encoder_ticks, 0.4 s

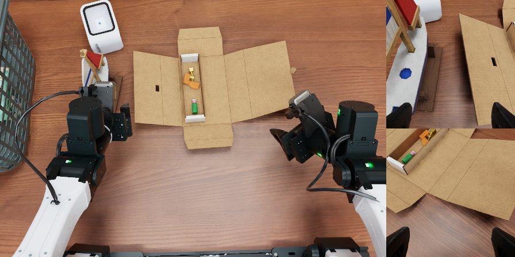R joints -2 61 38 -28 -26 -27, 292 -181 153, 60 43 -67, 58 -82 0, 69. L joints -5 70 35 -6 -3 -4, 346 210 139, 77 -7 -64, -6 -100 4, 62. Camera 31 32 901, 32 -1 -95, -3 -100 0
2028,2743,2485,1726,1751,1740,69,1990,2843,2451,1981,2018,2007,62

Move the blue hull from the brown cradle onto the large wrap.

2028,2743,2485,1726,1751,1740,68,2179,2926,2413,2101,2192,2183,63
